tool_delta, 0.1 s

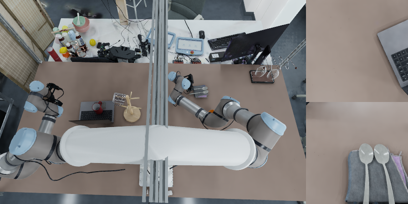R 334 1595 866, 65 76 5, 8 0 -100, 25. L -778 1397 626, -6 100 5, 93 7 -35, 88. Camera 1634, -1 91 42, 100 1 0

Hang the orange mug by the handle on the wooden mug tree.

R516499473500500500499
